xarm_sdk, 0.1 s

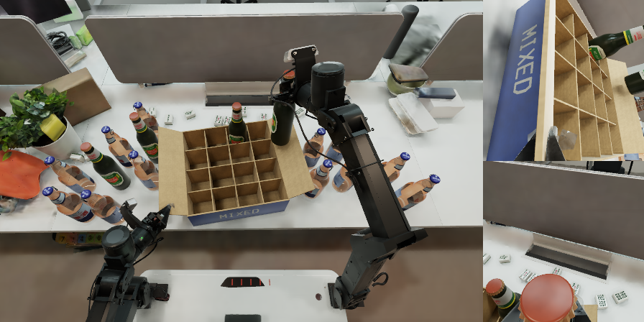R 509 -121 405, 86 33 -39, 35 -94 0, 29. L 235 229 156, 84 -40 -37, 10 -56 82, 4. Camera -8 2 896, 48 0 -87, 0 -100 0
right.set_servo_cartesian([509.5, -120.9, 405.4, -179.3, -67.0, 20.1])
right.set_gripper_position(280)
left.set_servo_cartesian([235.1, 228.8, 155.9, 114.3, -25.7, 53.5])
left.set_gripper_position(39)

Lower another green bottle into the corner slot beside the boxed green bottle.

right.set_servo_cartesian([527.5, -98.8, 431.8, -180.2, -75.2, 21.5])
right.set_gripper_position(0)
left.set_servo_cartesian([235.0, 228.8, 155.9, 114.3, -25.7, 53.5])
left.set_gripper_position(0)
